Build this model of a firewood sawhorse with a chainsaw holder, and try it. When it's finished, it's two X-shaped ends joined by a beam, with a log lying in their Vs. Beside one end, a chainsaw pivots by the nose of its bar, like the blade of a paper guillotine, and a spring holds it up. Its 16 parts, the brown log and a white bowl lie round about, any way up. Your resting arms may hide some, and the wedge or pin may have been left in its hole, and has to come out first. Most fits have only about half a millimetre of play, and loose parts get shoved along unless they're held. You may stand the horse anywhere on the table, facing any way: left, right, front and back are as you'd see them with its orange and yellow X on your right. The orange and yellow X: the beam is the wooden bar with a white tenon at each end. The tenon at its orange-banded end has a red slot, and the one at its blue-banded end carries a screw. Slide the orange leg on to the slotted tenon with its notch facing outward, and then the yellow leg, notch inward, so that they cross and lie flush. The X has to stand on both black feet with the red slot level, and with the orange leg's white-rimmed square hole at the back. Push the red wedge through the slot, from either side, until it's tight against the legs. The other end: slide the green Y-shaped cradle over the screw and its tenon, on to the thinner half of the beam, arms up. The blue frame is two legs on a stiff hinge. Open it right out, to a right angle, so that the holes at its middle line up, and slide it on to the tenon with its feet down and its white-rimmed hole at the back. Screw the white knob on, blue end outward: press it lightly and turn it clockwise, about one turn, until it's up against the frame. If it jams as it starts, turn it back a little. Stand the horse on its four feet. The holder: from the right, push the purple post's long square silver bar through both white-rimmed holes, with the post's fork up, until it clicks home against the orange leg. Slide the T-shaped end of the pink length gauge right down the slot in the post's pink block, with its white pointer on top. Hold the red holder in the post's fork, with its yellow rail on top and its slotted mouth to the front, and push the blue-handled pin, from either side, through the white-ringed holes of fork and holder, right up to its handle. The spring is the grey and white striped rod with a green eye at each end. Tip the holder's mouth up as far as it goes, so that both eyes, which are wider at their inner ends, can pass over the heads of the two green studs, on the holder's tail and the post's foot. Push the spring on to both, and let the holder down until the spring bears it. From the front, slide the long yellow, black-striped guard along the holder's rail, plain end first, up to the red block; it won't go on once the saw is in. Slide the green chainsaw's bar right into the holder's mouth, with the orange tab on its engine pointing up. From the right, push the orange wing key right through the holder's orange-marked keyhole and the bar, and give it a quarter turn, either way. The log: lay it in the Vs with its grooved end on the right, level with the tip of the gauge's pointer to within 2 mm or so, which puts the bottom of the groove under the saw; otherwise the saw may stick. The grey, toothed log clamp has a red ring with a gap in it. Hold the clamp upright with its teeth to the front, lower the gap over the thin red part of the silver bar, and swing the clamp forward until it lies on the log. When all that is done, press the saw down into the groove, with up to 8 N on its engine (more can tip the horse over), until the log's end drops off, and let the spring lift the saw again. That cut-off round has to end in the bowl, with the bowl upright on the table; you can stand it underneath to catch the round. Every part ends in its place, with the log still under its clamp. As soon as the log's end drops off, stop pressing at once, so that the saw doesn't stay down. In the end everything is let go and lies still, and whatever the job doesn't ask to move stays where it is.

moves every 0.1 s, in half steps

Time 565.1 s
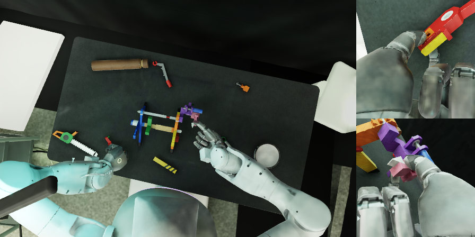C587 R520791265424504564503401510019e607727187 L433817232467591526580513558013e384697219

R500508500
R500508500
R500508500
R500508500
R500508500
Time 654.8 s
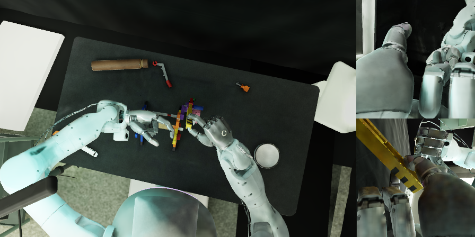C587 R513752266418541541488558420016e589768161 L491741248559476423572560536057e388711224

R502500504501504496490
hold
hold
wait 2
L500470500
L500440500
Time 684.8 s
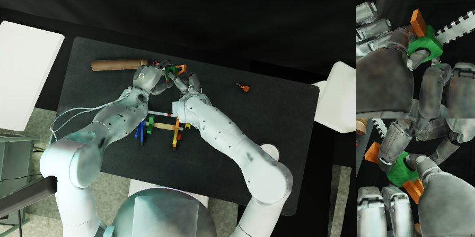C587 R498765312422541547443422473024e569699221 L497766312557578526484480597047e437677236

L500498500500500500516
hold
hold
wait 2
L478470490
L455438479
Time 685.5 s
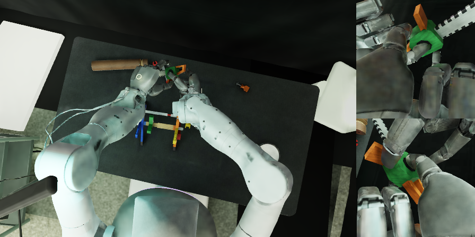C587 R498766312422541547443422473024e569699221 L495763311557578526484480597054e436674235

L470458489
L493490499
hold
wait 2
R506496502504500498490e503498500
R522490508512498492490e508494496
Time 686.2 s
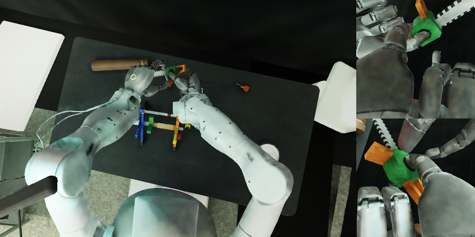C587 R500765312422542547442424471024e570699220 L491758309557578526484480597054e433670232

R542484515522494482490e516488493
R556474519533492475490e523484488
R565464519539488470490e529482483
R568456514544484464490e535478479
R567452505548480462490e538476474
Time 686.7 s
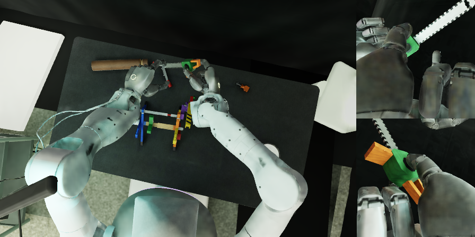C587 R516756317429544554430460441024e577694216 L491758309557578526484479597054e433670232

R560452492548474462490e541476471
R550456476547470461490e542476467
R540460460546468462490e542476464
R530470447542464464490e540478463
R520480437536462468490e537482463
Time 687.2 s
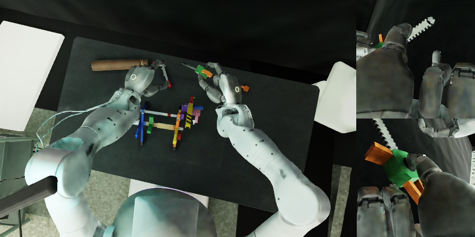C587 R527745307428547551450515415024e588688207 L491758309557578526484480597054e433670232

R512488430531464471490e534484464
R506496428526466474490e530488465
R502502430522468479490e527490470
R503504438517474485490e520494475
R502504453512482489490e515494481
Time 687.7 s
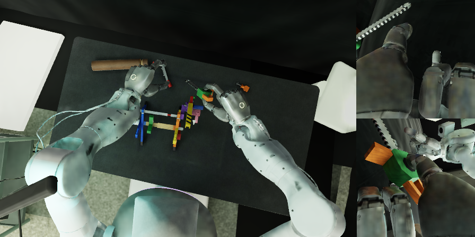C587 R527745288425553539483542411024e595685199 L491758309557578526484480597054e433670232

R501502473505490494490e509498489
R501500493e503500497
hold
hold
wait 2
R494498495501496498490e500500500
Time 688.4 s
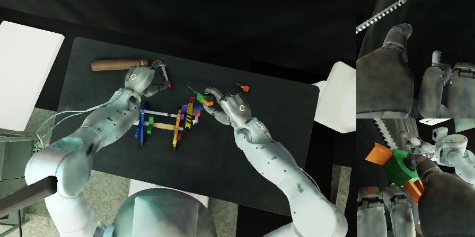C587 R528745286424553538486543411024e596685198 L491758309557578526484480597054e433670232

R477494484502488494490e498494499
R457488468503478490490e494486498
R441484452505470484490e491478495
R429484438508462478490e489474494
R428488427508458471490e488468493
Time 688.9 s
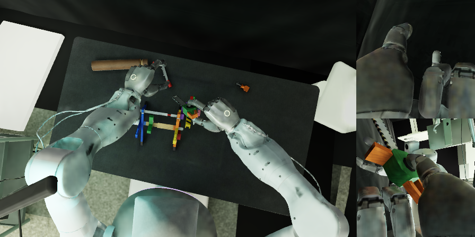C587 R512742273426564519519547414024e594679197 L491758309557578526484480597054e433670232

R434494416510454465490e486464489
R445502409514452460490e484462487
R457510409519454454490e481460485
R472516416522456451490e481460482
R489520424524458448490e481462482
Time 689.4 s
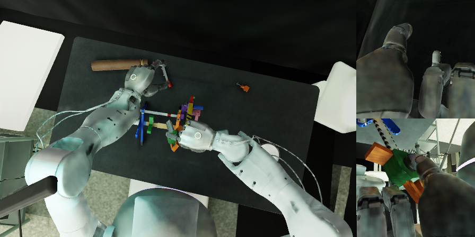C587 R501745249456590504572538442024e589669193 L491758309557578526484480597054e433670232

R504524437527460447490e481462479
R515522453530464450490e481466479
R521516468530470453490e482468478
R523510480531474458490e483472479
R524506489529478464490e487476482
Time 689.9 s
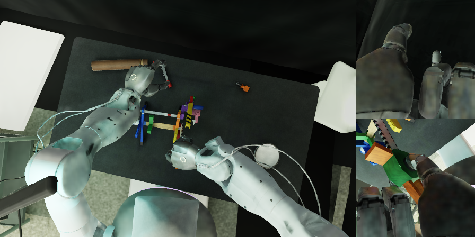C587 R506750238496597524596510475024e585660187 L491758309557578526484480597054e433670232

R521502496524484470490e487480484
R514500501519488479490e490486490
R509500502512494489490e495492493
Re498498499
hold
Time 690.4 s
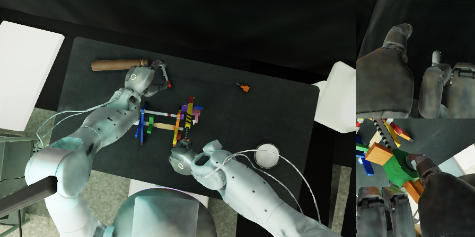C587 R509750238507593535599499483024e583658185 L491758309557578526484480597054e432670232

hold
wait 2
L504516483491502495500e486508504
L516554436470504486500e456528511
L529578384449506477500e422550514
L537566358439510471500e403562506
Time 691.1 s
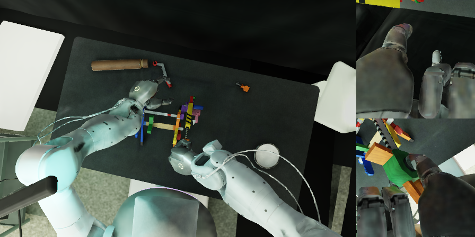C587 R509750239507593535599499483024e583658185 L496770291568573501488509599054e421677234

L536536359444512471500e400566497
L527508386459512475500e416558489
L515496433477508484500e448536489
L503496477492502494500e481514495
L500500497
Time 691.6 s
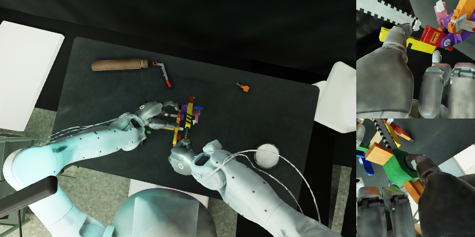C587 R509750239507593535599499483024e583658185 L501772270577559478499536593054e406688233

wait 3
R500500503
R501500506
R499500507e527530514
R499502507e533538516
R502502507
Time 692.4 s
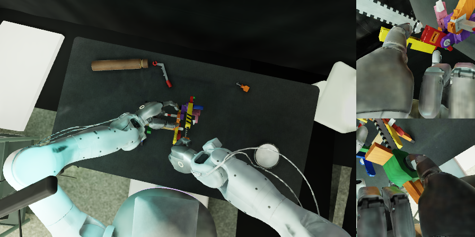C587 R509750240507593535599500483024e587663187 L501772270577559478499536593054e406688233

R502500507
R501500508
R499502507e520528511
R501502506497500500490e524532512
R502502507
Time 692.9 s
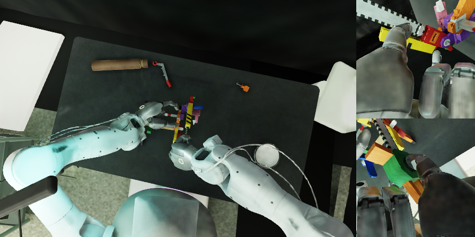C587 R509751242506594535599499483024e590666189 L501772270577559478499536593054e406688233

hold
hold
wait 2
R499502502
R499504504
R501504506
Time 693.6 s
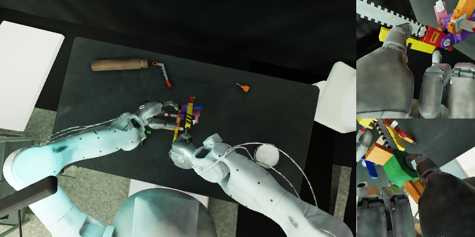C587 R509751243506594534599500483024e590667190 L501772270577559478499536593054e406688233

R501504506
R501504506e509516508
R501504506e511518506
R501504506
R501504506
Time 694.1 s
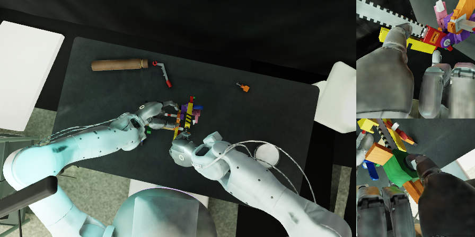C587 R510752245507594534598499483024e591670192 L501772270577559478499536593054e406688233

R501504506
R501506506
R501506506
R501506506
R502506504
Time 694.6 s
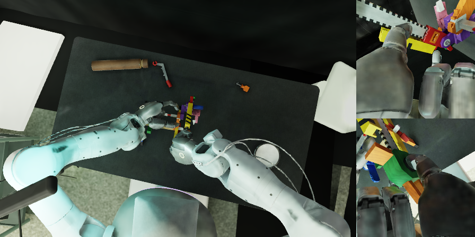C587 R510754246506594534599500483024e590670193 L501772270577559478499536593055e406688233

R502504504
R501504506
R501506506
R501506506
R501504506
